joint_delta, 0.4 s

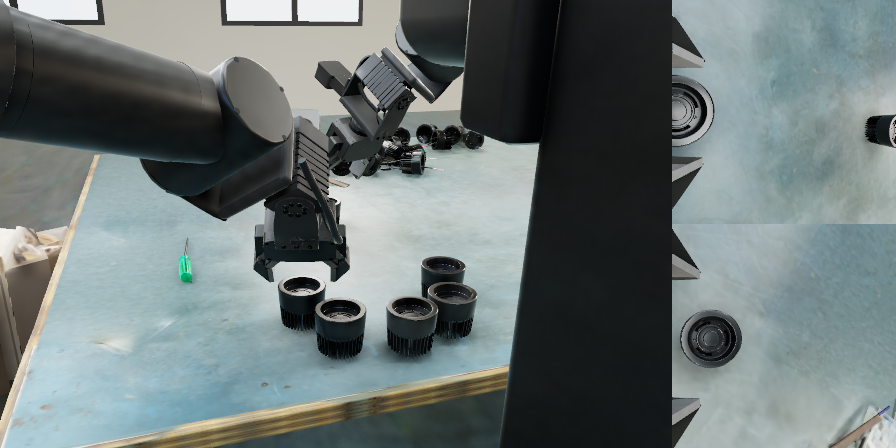R joints -35 -14 55 -72 -60 45 -30, 513 -11 98, 51 21 -83, 39 -92 0, 87. L joints 22 41 -45 -118 41 23 42, 217 118 69, 59 -16 -79, -26 -96 0, 70. Camera -419 270 371, 90 -28 -34, -29 -96 1

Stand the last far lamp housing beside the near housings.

R498498506500493496498501 L512522511450519518523510
